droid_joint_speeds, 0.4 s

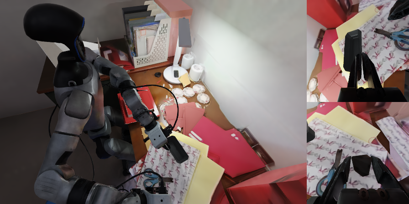R joints 33 -60 -37 3 66 38 17, 190 -437 90, 71 -15 -69, -29 -95 -9, 45. L joints -101 -28 -71 55 -62 44 5, 254 -282 126, 39 -64 -66, -92 -21 -34, 2. Camera 150 -427 647, 18 57 -80, 95 -30 0

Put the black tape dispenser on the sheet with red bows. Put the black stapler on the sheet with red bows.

[-0.05, 0.03, 0.08, 0.05, -0.06, -0.06, 0.00, 1.00, 0.00, -0.14, -0.04, 0.25, 0.05, -0.11, -0.10, 1.00]
